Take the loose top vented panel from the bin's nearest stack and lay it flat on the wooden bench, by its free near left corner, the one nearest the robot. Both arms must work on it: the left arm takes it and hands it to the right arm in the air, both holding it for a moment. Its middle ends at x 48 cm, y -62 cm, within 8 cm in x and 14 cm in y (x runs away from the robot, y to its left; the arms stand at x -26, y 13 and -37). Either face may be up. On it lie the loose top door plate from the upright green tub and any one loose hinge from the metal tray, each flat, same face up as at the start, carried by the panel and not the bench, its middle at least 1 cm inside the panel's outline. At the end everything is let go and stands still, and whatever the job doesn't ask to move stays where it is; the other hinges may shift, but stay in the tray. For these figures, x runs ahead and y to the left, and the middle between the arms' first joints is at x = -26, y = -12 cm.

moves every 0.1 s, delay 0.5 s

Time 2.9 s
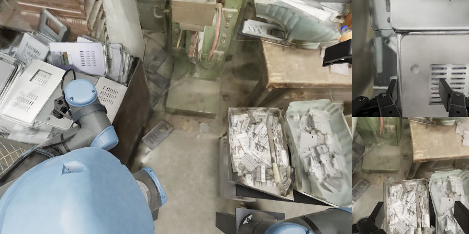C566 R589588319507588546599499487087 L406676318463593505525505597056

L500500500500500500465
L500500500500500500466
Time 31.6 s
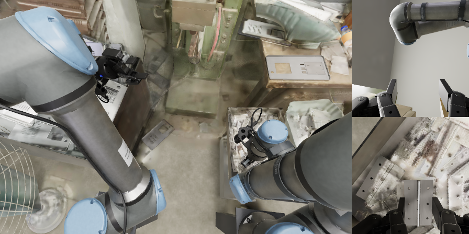C566 R572716293506600493578500562037 L472610338585462462534593485057

R502470505
R505455511
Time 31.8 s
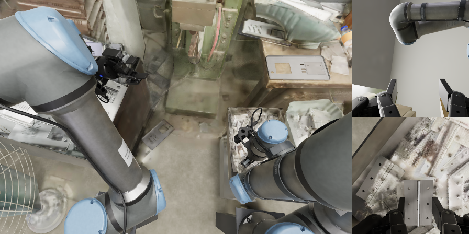C566 R572716293506600493578500562037 L472610338585462462534593485057

R509445516501499501490
R519449533501494501490
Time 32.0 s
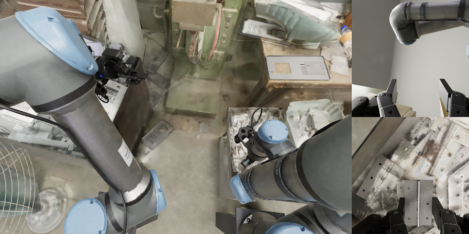C566 R572715293506600493578500562037 L472610338585462462534593485057

R528463546501489501490
R535479558501485501490
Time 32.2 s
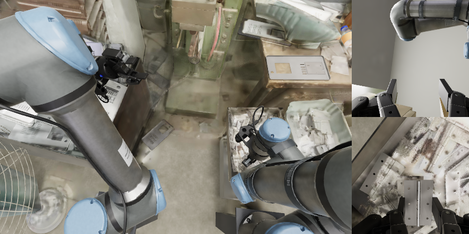C566 R572711293506600492578500562037 L472610338585462462534593485057

R537485560501485502490
R538490561501484502490
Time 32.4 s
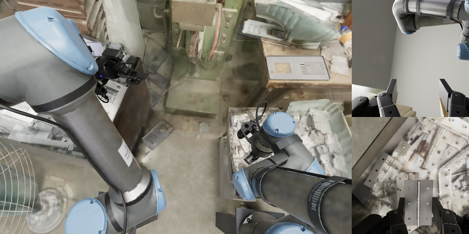C566 R573703295506600492578500562037 L472610338585462462534593485057

R538490561500484502490
R537490560501484501490
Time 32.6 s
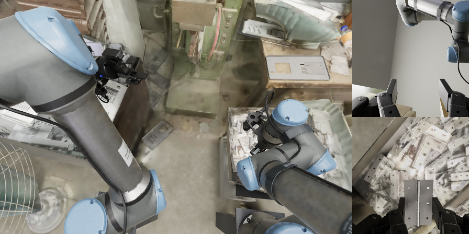C566 R576694301505600493575500566037 L472610338585462462534593485057

R537490561500484501490
R537490560501484501490
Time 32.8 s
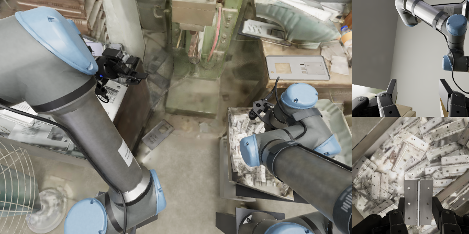C566 R583690312505600495569500573037 L472610338585462462534593485057

R538490561500484502490
R538490560501485502490
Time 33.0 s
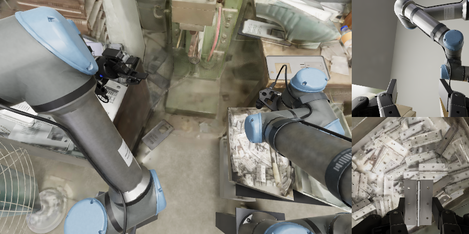C566 R590688323504600496561501579037 L472610338585462462534593485057

R537490561501485502490
R537490561501484502490
